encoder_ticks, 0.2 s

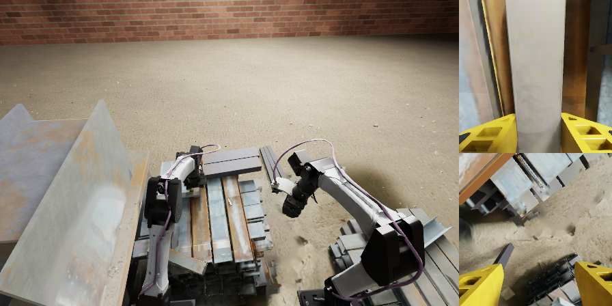R joints 14 88 76 -70 -8 -43, 282 -185 164, 10 17 -98, 85 -53 -1, 59. L joints -11 139 114 -57 -2 -14, 491 186 18, 15 0 -99, 5 -100 1, 32. Camera -110 63 858, 70 -4 -71, -7 -100 -1
2210,3052,2917,1250,1955,1560,59,1918,3625,3348,1395,2028,1890,32

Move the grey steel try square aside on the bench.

2210,3052,2917,1250,1955,1560,59,1921,3624,3347,1402,2028,1892,0
